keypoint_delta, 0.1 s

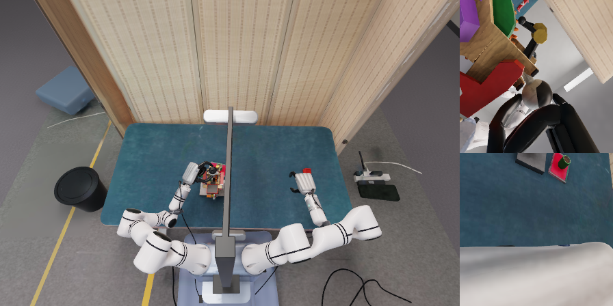R 324 1096 529, -61 73 33, -6 -45 89, 51, tips -28 88 130, -43 129 148, -35 73 84, -48 74 69, -61 80 56. L -83 1036 560, 100 -3 -3, 0 -66 75, 44, tips 30 87 120, 52 128 139, 44 73 82, 57 75 69, 70 80 55. Camera 1303, 1 84 54, 100 -1 0

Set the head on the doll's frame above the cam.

R513512523521529452514502536t497489508i501514500 L499501498500529468500471533t500500500i500500500
